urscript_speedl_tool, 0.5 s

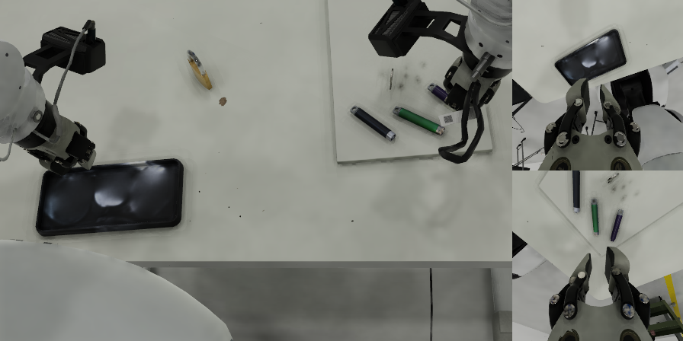R 115 758 477, -18 97 15, 60 -1 80, 23. L -337 717 418, 7 98 16, 90 0 -43, 18. Camera 860, -15 87 46, 99 17 0

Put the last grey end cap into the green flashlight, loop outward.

speedl(in_tool([-0.076, 0.007, -0.047, -0.02, 0.30, 0.06]), a=5) # right
rq_move(207) # right
speedl(in_tool([0.000, 0.000, 0.000, 0.00, 0.00, 0.00]), a=5) # left
rq_move(219) # left
